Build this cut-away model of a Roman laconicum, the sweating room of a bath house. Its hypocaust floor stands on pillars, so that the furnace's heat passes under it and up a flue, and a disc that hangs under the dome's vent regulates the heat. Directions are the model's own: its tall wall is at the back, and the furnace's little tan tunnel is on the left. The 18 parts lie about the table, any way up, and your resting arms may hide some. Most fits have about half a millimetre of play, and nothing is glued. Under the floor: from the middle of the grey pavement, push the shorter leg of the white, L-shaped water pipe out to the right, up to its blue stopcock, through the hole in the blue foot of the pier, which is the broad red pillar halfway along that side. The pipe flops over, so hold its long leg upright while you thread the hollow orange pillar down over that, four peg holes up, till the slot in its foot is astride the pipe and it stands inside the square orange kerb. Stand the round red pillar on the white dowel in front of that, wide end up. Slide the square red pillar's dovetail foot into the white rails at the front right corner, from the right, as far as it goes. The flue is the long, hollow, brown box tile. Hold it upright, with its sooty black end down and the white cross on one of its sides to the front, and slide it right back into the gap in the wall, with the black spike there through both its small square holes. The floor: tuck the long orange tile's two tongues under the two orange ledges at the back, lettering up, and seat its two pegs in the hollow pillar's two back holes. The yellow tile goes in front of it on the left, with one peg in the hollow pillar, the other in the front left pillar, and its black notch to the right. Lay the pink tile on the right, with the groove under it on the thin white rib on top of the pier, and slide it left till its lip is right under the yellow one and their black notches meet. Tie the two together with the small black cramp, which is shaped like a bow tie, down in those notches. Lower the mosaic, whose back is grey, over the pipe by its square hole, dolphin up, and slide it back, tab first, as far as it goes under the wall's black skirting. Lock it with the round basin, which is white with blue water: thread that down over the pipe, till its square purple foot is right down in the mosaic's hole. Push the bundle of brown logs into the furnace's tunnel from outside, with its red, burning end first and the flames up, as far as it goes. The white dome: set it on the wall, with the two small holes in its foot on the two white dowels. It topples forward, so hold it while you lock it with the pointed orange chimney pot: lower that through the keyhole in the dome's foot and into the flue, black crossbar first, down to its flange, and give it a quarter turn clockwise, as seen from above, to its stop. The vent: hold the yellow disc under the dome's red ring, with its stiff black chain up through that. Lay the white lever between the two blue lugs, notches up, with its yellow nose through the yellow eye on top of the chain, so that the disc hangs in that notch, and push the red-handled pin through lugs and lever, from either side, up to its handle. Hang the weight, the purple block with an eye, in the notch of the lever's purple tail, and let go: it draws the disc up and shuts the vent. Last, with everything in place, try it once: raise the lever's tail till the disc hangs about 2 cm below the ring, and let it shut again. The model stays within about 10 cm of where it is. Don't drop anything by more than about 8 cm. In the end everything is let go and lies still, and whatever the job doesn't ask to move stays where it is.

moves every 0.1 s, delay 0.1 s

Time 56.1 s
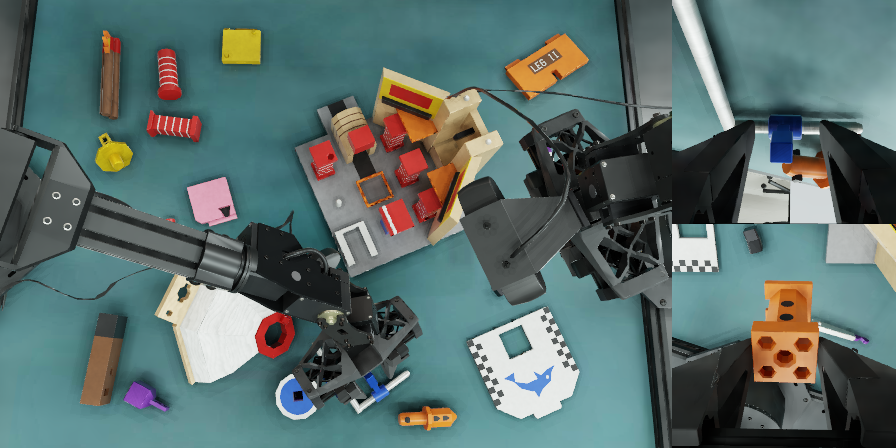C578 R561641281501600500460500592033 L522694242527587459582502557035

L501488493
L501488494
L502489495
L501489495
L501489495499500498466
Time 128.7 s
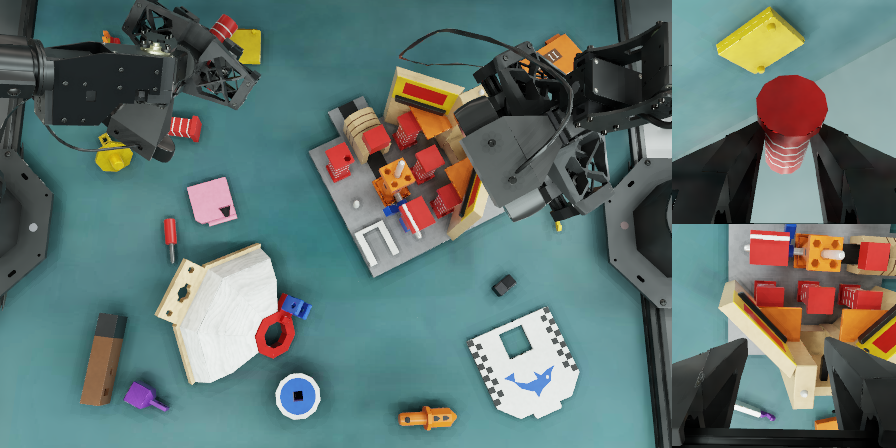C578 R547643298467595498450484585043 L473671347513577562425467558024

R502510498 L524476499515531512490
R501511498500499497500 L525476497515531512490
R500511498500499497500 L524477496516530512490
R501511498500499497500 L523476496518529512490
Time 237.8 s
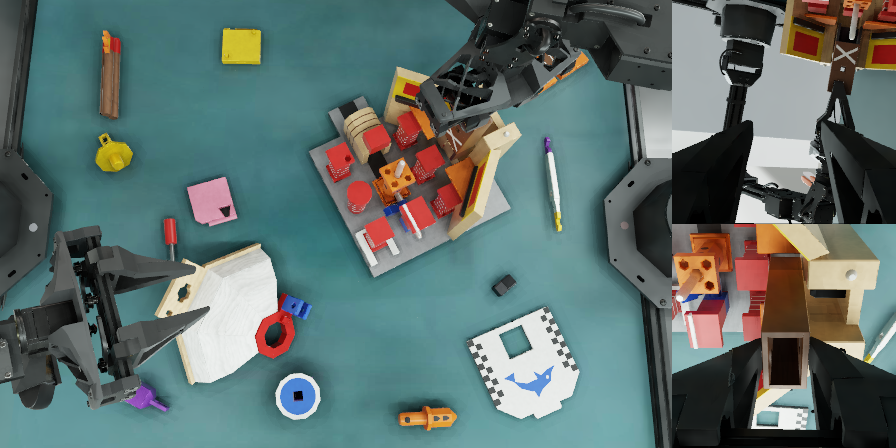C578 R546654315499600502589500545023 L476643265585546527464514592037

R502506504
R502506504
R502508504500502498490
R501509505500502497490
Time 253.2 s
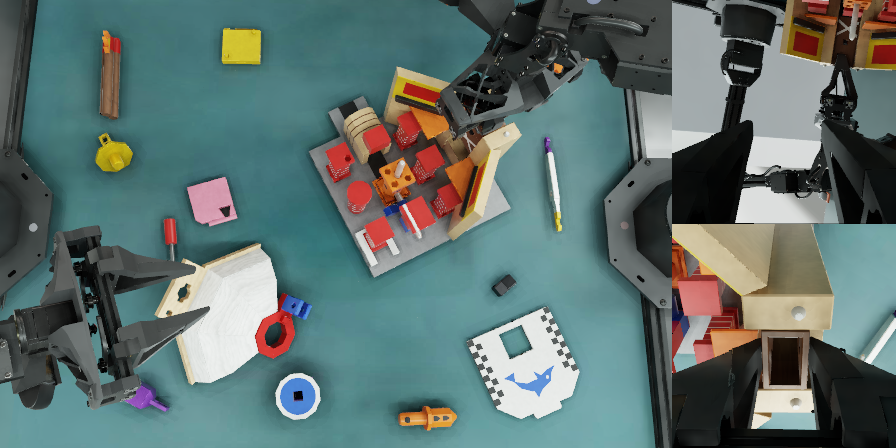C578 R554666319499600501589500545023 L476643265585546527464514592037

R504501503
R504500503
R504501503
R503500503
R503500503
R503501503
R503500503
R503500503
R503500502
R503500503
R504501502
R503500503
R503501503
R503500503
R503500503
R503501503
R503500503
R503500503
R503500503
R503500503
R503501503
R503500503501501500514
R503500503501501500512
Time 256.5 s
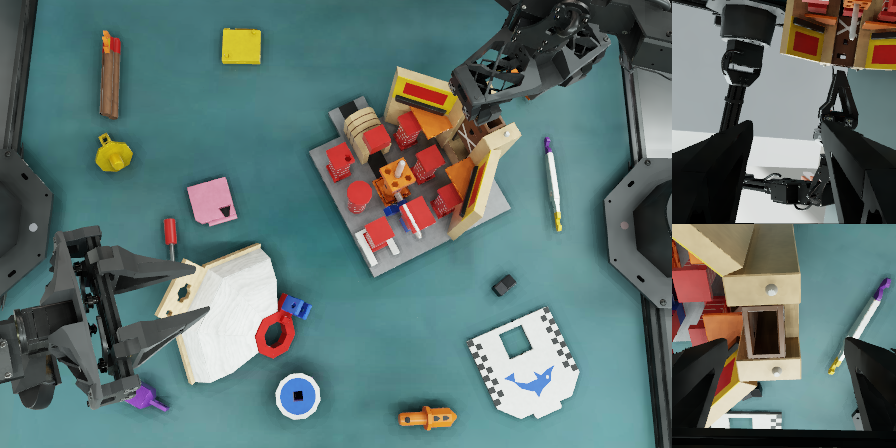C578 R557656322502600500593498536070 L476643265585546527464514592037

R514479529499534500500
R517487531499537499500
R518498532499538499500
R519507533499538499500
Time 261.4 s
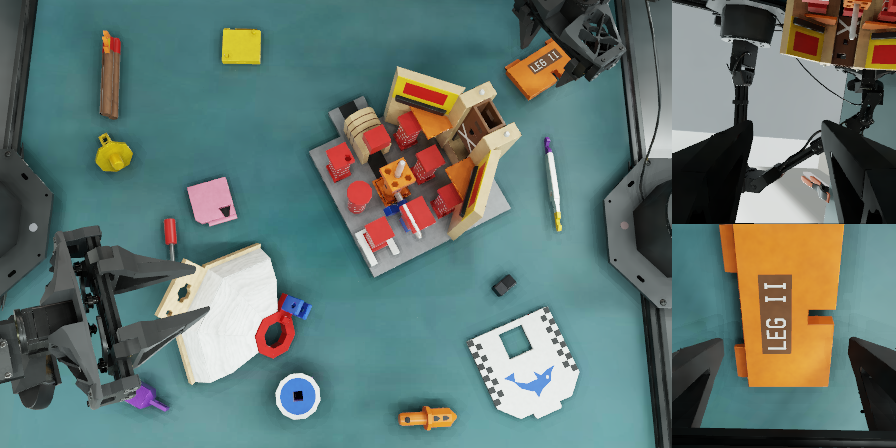C578 R584694352505600493554491417071 L476643265585546527464514592037

R499511495
R498510495
R498510494
R498508495
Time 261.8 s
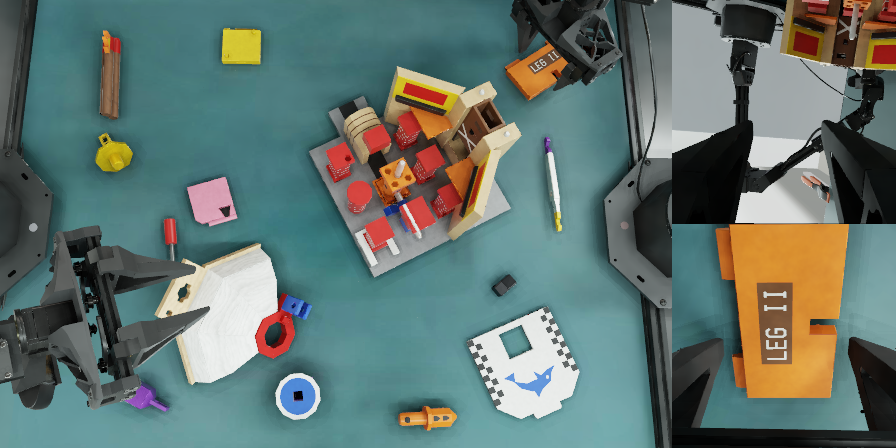C578 R584696352505600493554491417071 L476643265585546527464514592037

R498506495
R498504495
R498504495
R498503496
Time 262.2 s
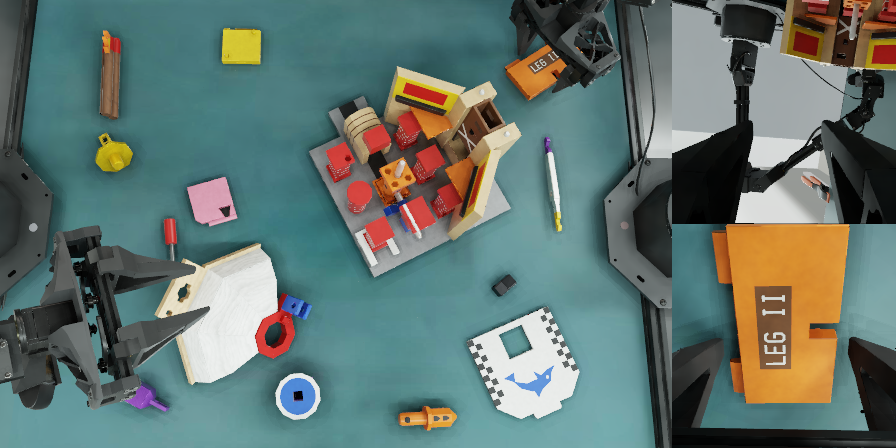C578 R584697351505600492554491417071 L476643265585546527464514592037

R498503496
R499503496
R498502497
R498502497
R498502497
R498503496
R498502496
R498502497
R498502497
R498502497
R498502497
R498502496
R498502497
R498502497
R498502497
R498502497
R498502497
R498501497
R498502497
R498502497
R498502497499500500460
R498502497499499500460
R498502497499499500460
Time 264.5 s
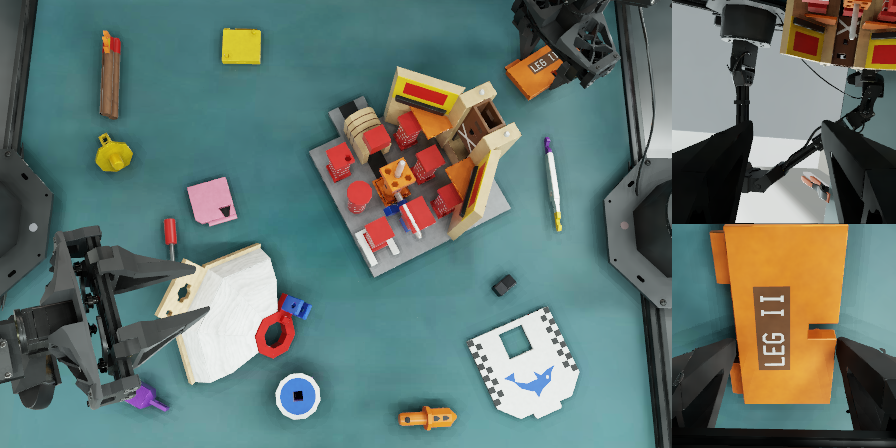C578 R584697351505600492554490417053 L476643265585546527464514592037

R498502497499499500460
R499502497499500500460
R499502497499500500460
R499491497
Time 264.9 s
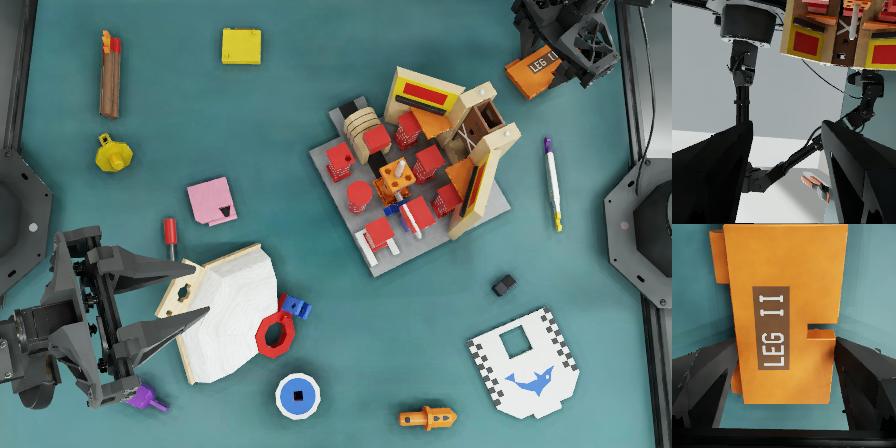C578 R584697351505600492554490417053 L476643265585546527464514592037

R498480498
R498469499500499501490
R495462503501498502490
R492452502501489502490
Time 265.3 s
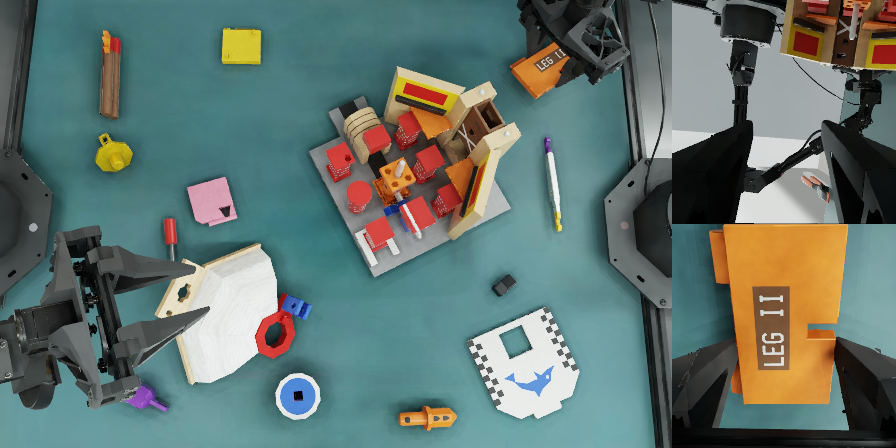C578 R585690350506599490555488417053 L476643265585546527464514592037

R489445500501481503490
R483447498502472504490
R480454496501467504490
R478463494501463504490
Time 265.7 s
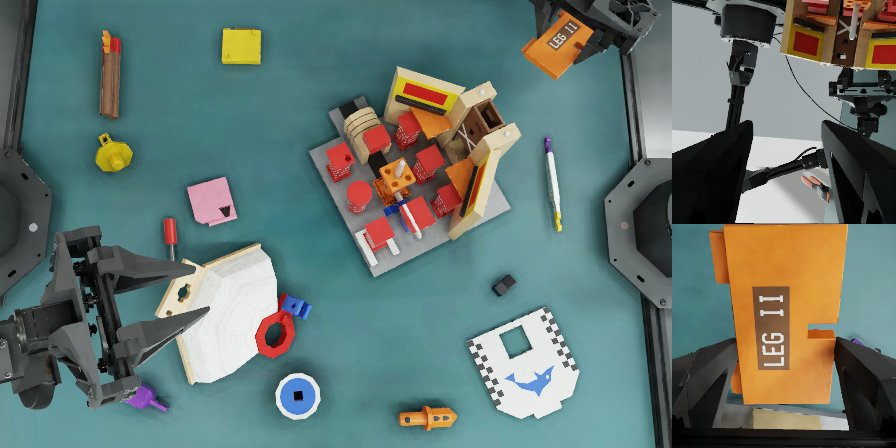C578 R582674349505599490578490438053 L476643265585546527464514592037

R478468493501463503490
R478471493501462503490
R478472493501460504490
R478474493501460504490
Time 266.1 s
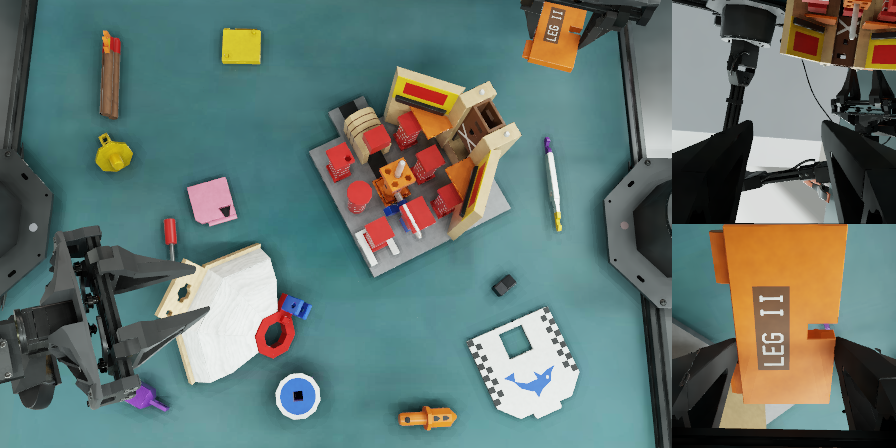C578 R577666347506599490598492481053 L476643265585546527464514592037

R478475492501460504490
R477477491501460504490
R477478491501459504490
R477479490501459504490
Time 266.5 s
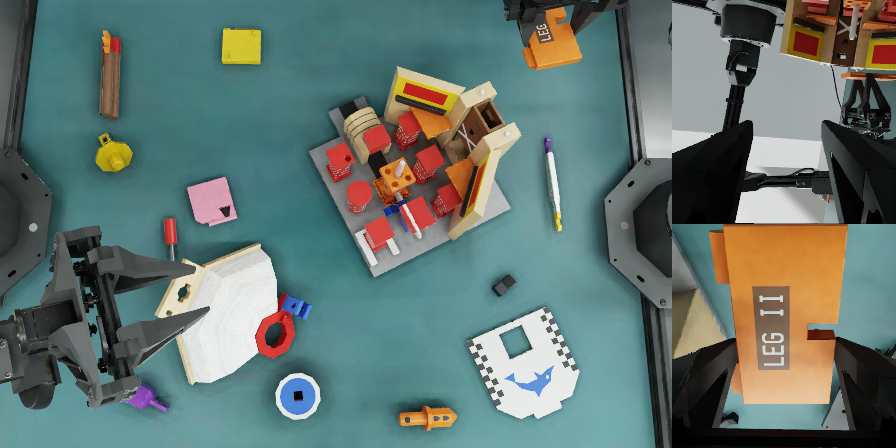C578 R571660344507599492595496531053 L476643265585546527464514592037

R477480490501459504490
R477482490501460504490
R477483490501460504490
R476485489501460504490
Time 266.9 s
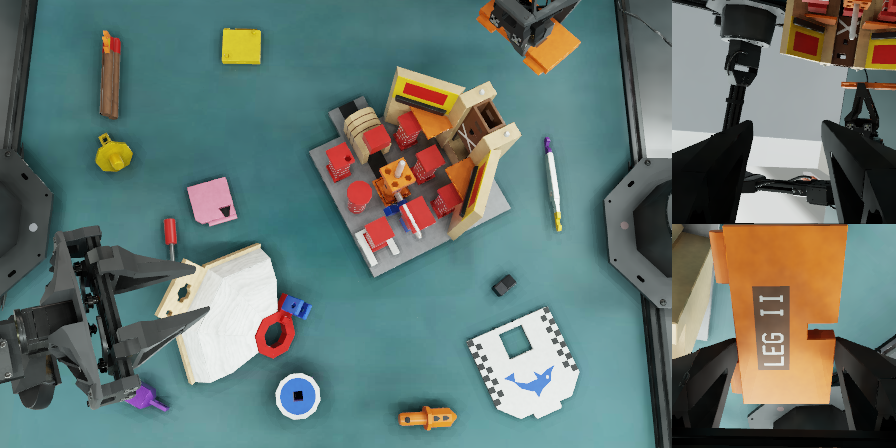C578 R565655341507600494567500574053 L476643265585546527464514592037

R477486489500460503490
R477488488500461503490
R477489488500462503490
R477490487500462503490
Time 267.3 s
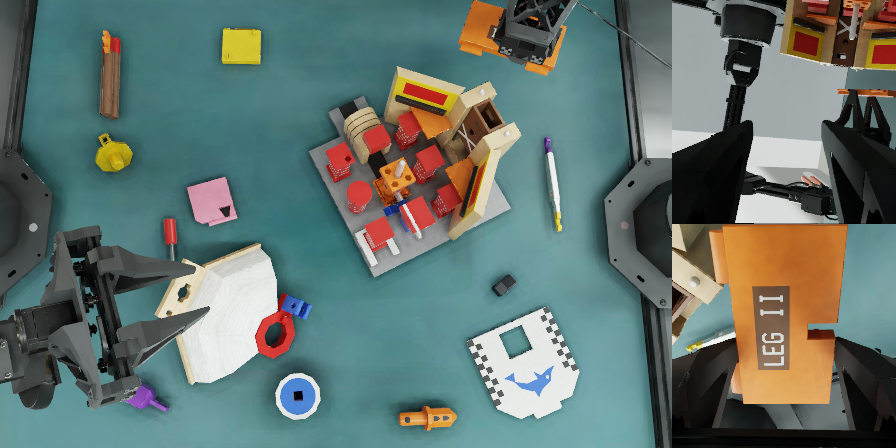C578 R560651337506600496524503597053 L476643265585546527464514592037

R476491486500461503490
R476491485500460503490
R476491485500460503490
R476492484500459502490
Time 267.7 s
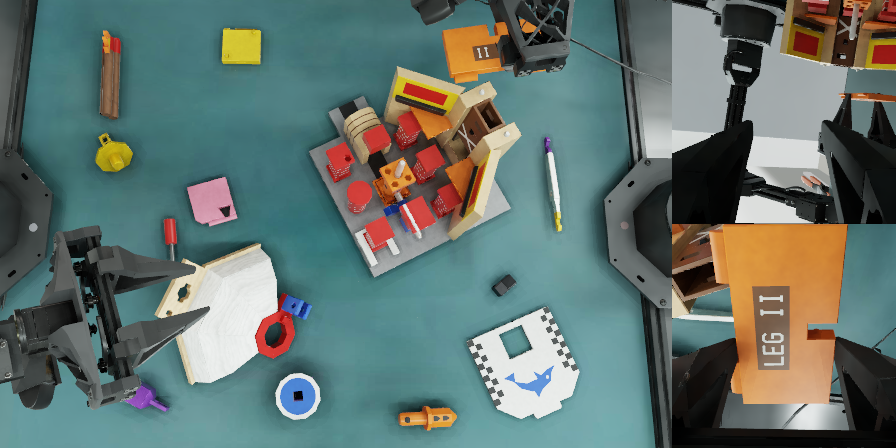C578 R554649333506600497475504597053 L476643265585546527464514592037

R476492483500459502490
R476493482500460503490
R477494481500460503490
R476495480500459503490
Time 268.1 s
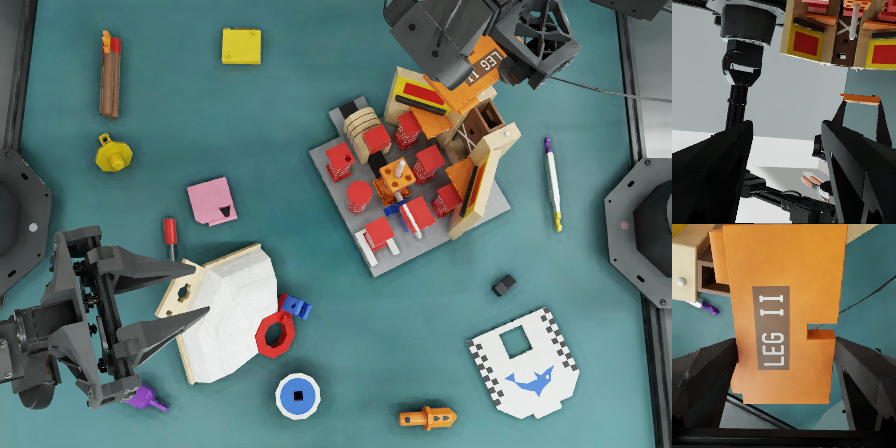C578 R548648328506600499431505572053 L476643265585546527464514592037

R475495480500459503490
R476497479499459502490
R477498478499459502490
R477500477500460503490
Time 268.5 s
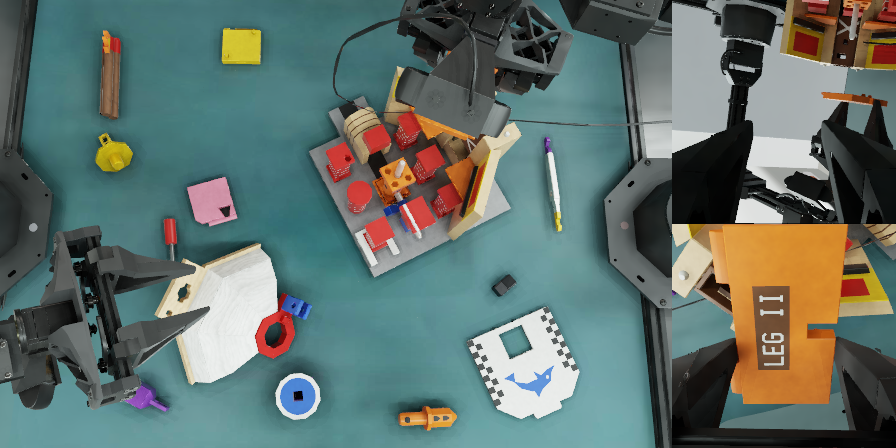C578 R542649323505600500404505528053 L476643265585546527464514592037

R476501477500460503490
R476506476500459502490
R477510475500459502490
R480517479500468502490
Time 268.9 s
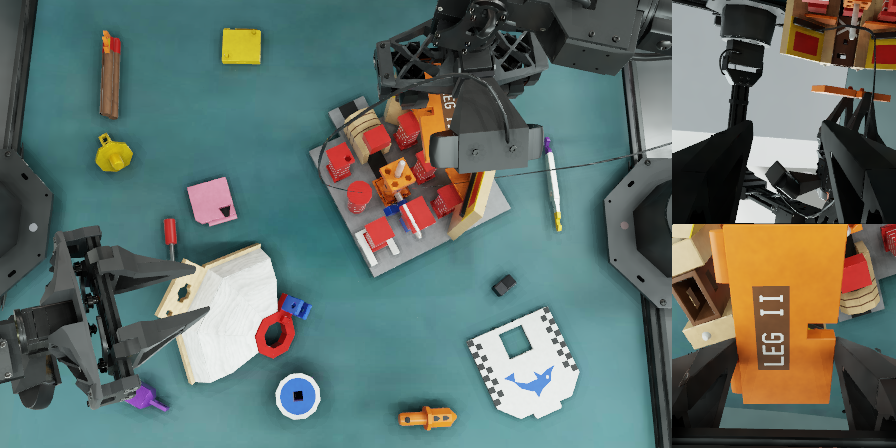C578 R536651316503600501403503477053 L476643265585546527464514592037

R485523483500477502490
R492526488499486501490
R495524491499492500490
R497515492499496500490
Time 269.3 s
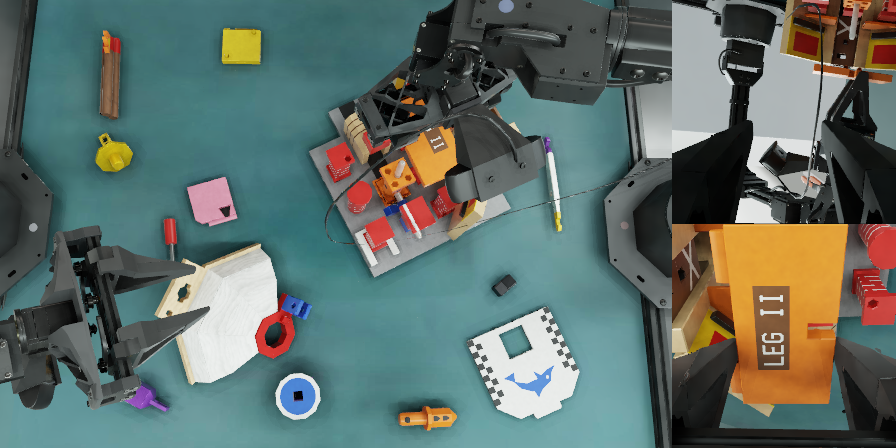C578 R532659314501600502409502458053 L476643265585546527464514592037

R498507492
R498502492
R498501492
R498500492
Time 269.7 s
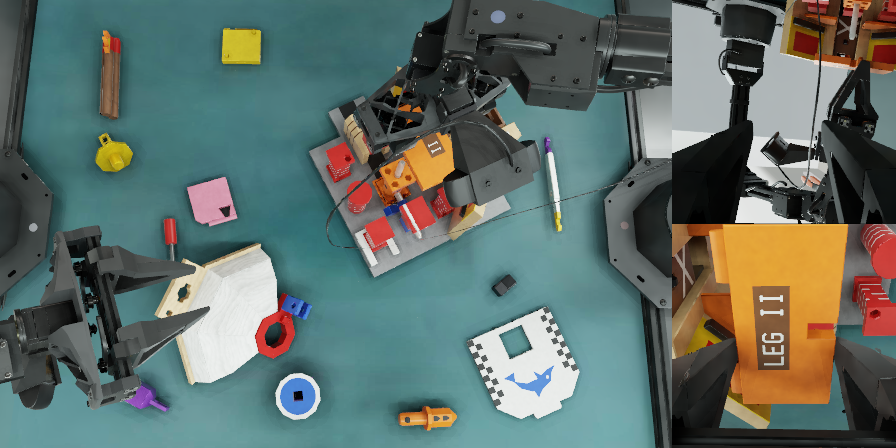C578 R532661314501600502410502457053 L476643265585546527464514592037

R498500492
R498500492
R498500492
R498500492
R498500494
R498500495
R498500496
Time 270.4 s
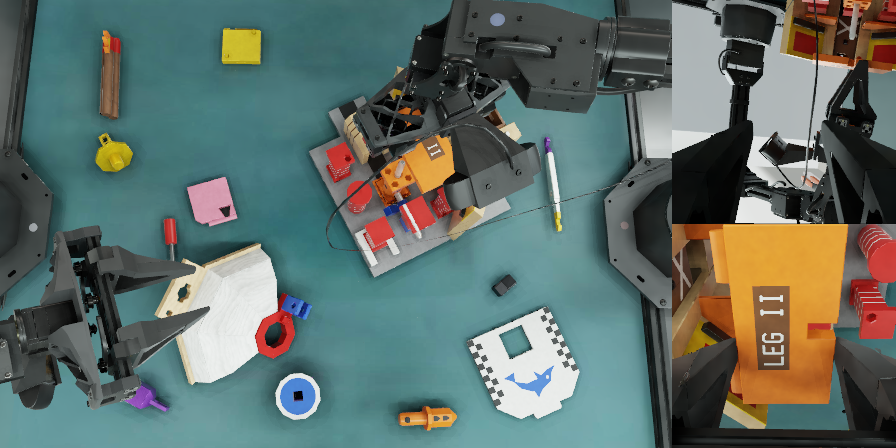C578 R532661313501600501410502457053 L476643265585546527464514592037

R498500496
R498500495
R498499496
R499500495
R498500496
R498500496
R499500495
R498500496
R499500495
R499500495
R499500496
R498499496
R499500495
R499501495
R499503494
R500505492
R500506493498499500490
R500506492
R499506493
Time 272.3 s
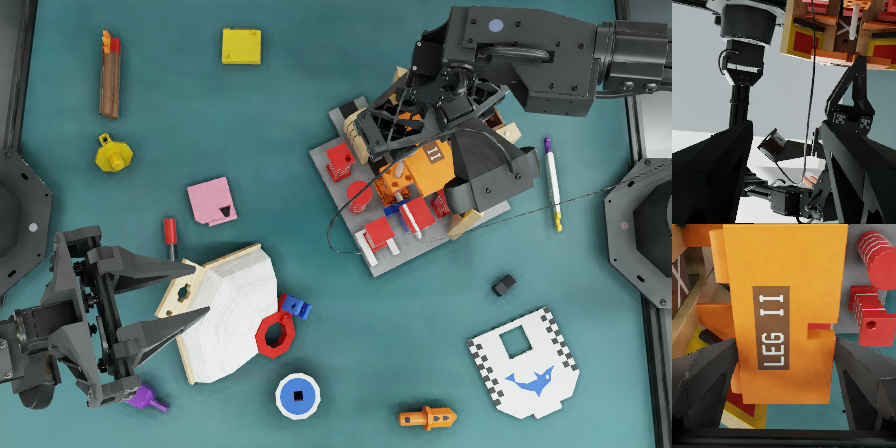C578 R532663312501600500410501456053 L476643265585546527464514592037

R499504495
R499503495
R499501495
R499501495
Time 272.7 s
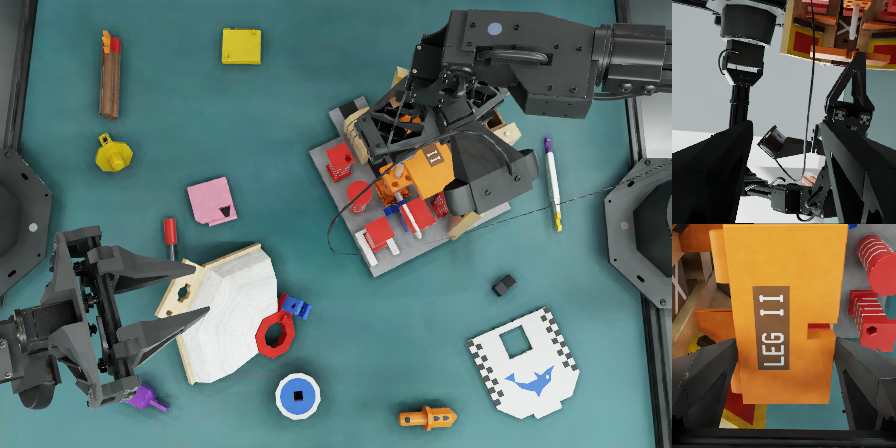C578 R532664311501600500410501456053 L476643265585546527464514592037

R500501496
R500501497
R499500498
R499500498
R499500498
R499500498
R499500498
R499500497
R500500497
R499500498
R499500498
R499500498
hold
hold
R499500498
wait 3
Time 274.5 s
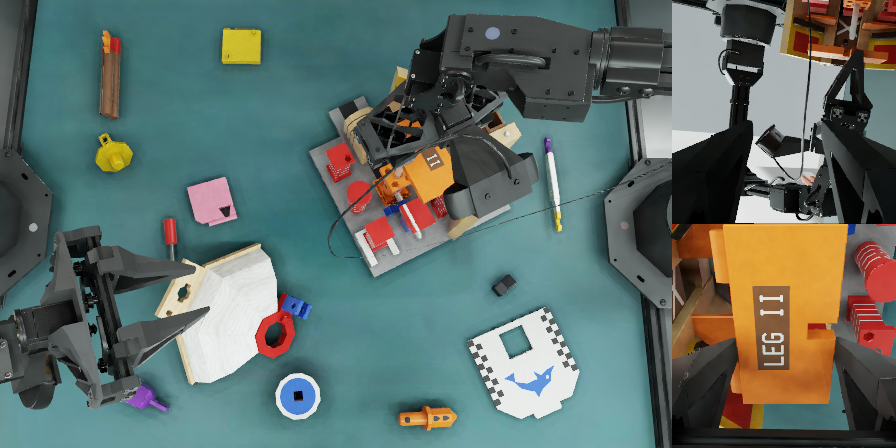C578 R532664311501600500410501455053 L476643265585546527464514592037

R500500502
R500500505501501501490
R502502508
R502501507
R502501506
R502500505
R502500505
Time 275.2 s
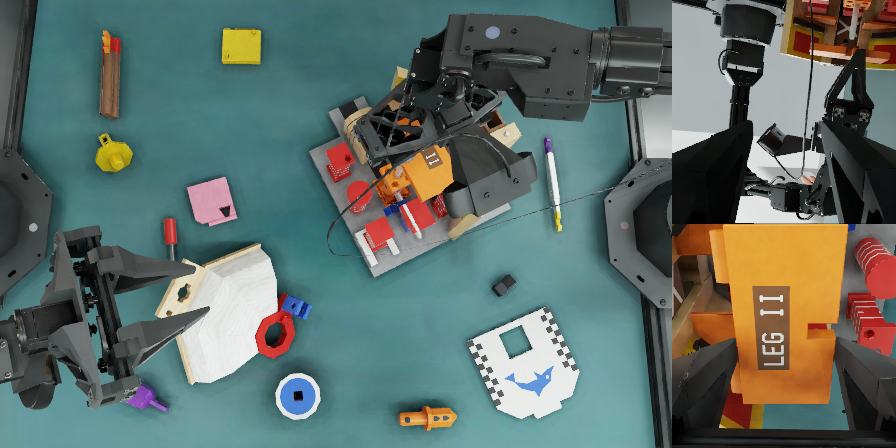C578 R532665311500600500410500456053 L476643265585546527464514592037

R502501505
R502501504
R502500504
R502500504
R502501504
R503500505
R503501505
R502501504
R502500504
R502501504
R502500504
R502501504
R502500504
R502501504
R502501504
R502501504
R502500504
R502501504
R502500504
R502500504
R502501504
R502500504
R502502502
R503504500501499500490
R503505500
R502505500
R501505500
R501506501
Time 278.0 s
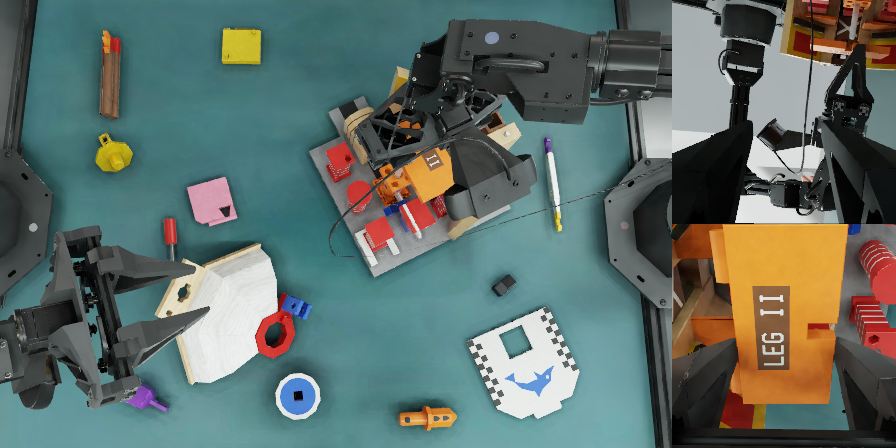C578 R533666311500600501411501455053 L476643265585546527464514592037

R501506500
R501506500
R501506499
R501507499
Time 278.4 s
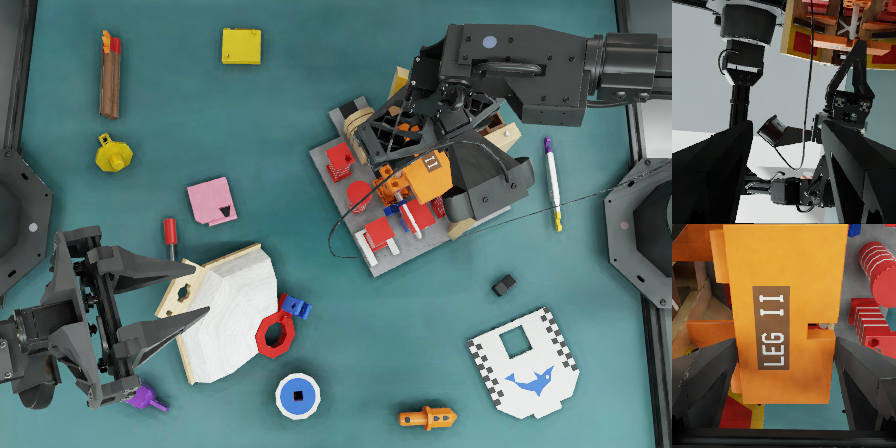C578 R532668311500600501411500455053 L476643265585546527464514592037

R501508501
R501509500
R501509500
R501509500
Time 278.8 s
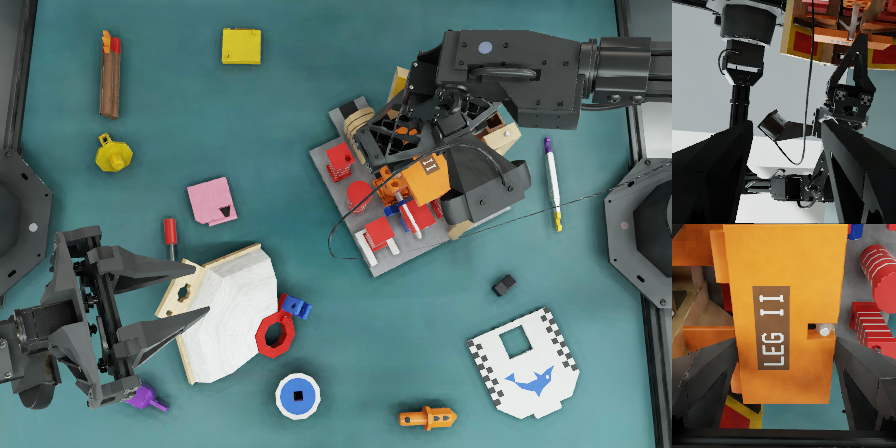C578 R532670311500600501411500455053 L476643265585546527464514592037

R501509500
R502509500
R501508500
R501509500
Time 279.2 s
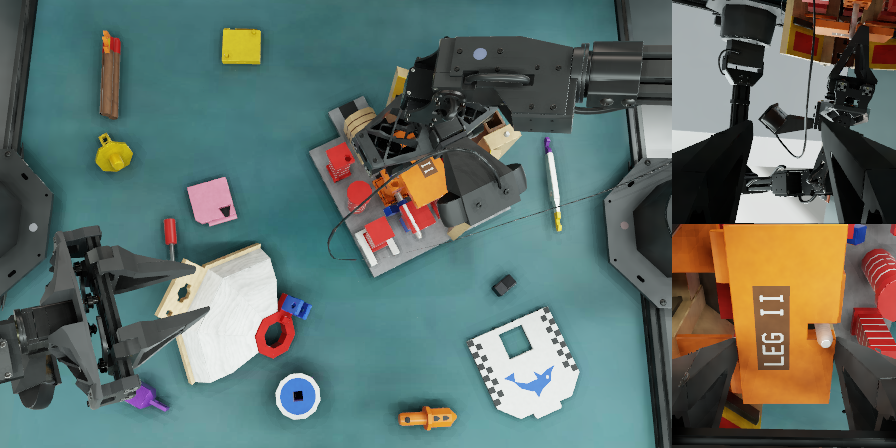C578 R532673311500600501411500455053 L476643265585546527464514592037

R501507500
R501504499
R502502499
R501502500
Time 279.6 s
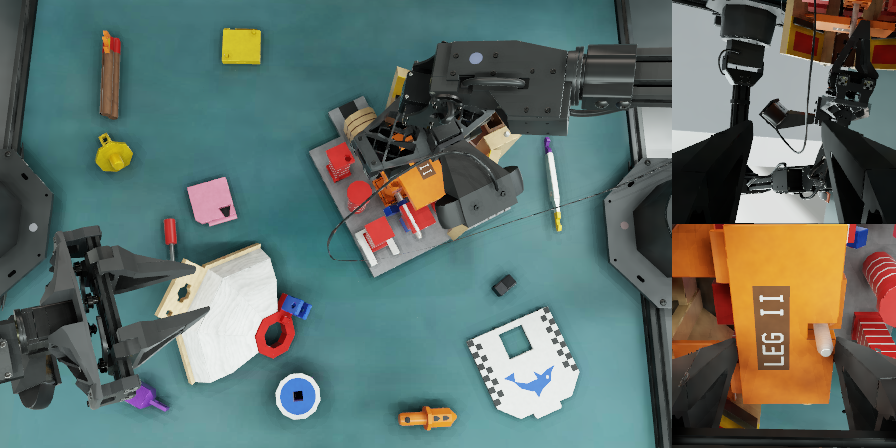C578 R532674311500600501411501455053 L476643265585546527464514592037

R502502500
hold
hold
hold
R502501500
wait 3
R501502503
R500503506499502500490
R500503506
R500502505
